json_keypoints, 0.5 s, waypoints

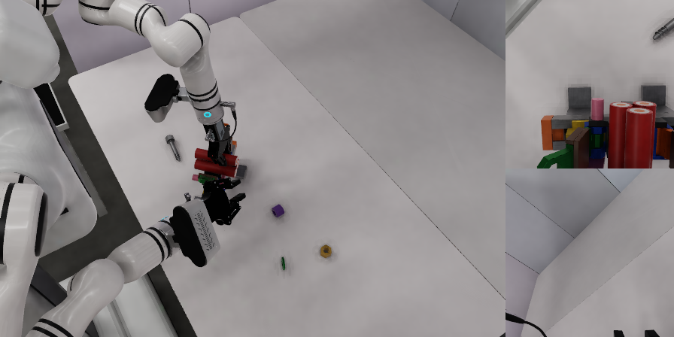R 318 -131 213, 87 32 -37, -5 -70 -71, 23. L 359 3 138, 11 -10 -99, 71 70 1, 23. Camera 115 -540 935, 29 50 -82, 86 -51 0
{"right": {"points": [213.3, -169.3, 257.2, 319.3, -116.3, 228.6, 317.2, -146.5, 197.6]}, "left": {"points": [345.8, 14.5, 256.8, 374.3, 18.0, 138.3, 343.5, -12.6, 138.0]}}

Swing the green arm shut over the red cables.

{"right": {"points": [181.7, -161.5, 234.4, 274.4, -96.1, 192.7, 269.2, -110.8, 168.1]}, "left": {"points": [345.3, 14.1, 251.6, 379.0, 22.3, 133.0, 337.5, -18.8, 132.8]}}
